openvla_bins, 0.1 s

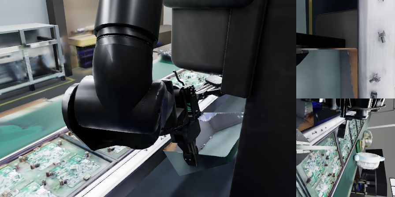R 170 -10 892, -87 39 -31, -45 -33 83, 7. L 131 182 725, 26 93 26, 56 -37 74, 3. Camera 450, 0 -92 -40

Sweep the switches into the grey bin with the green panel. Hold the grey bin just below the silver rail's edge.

126 129 126 128 128 128 0 126 129 125 128 128 128 0
